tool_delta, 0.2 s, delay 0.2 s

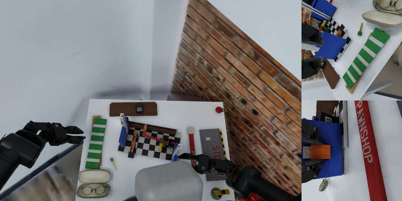R 165 1175 185, -85 51 17, -21 -2 -98, 32. L -298 1022 281, 57 80 19, -50 15 86, 24. Camera 1248, 2 91 41, 100 -2 0

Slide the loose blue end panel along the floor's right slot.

R500495499502500500468 L500500500500500500501
